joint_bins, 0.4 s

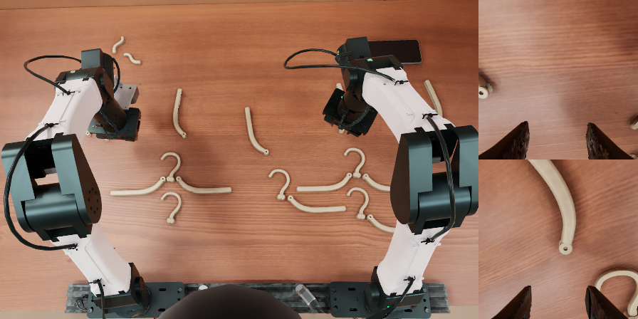R joints 8 116 84 -56 0 37, 379 -202 62, 2 1 -100, -50 -86 -2, 38. L joints 7 114 80 -55 0 14, 364 300 58, 1 0 -100, -11 -99 0, 39. Camera 13 11 930, 31 3 -95, 0 -100 -3

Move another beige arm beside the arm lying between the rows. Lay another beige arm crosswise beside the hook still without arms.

120 157 172 112 128 71 108 142 163 181 110 129 153 108
